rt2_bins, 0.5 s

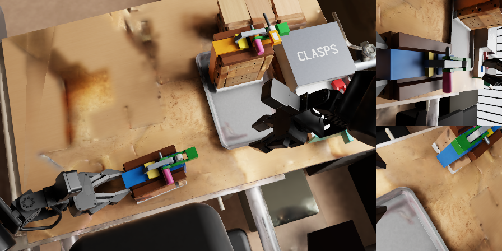R 306 -262 113, 14 56 -81, 86 -48 -18, 44. L 290 78 77, 9 -86 -50, -99 -10 0, 36. Camera 118 -40 932, 30 -8 -95, -27 -96 0

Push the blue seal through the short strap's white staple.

0 128 36 121 79 156 35 166 128 128 128 128 128 128 178
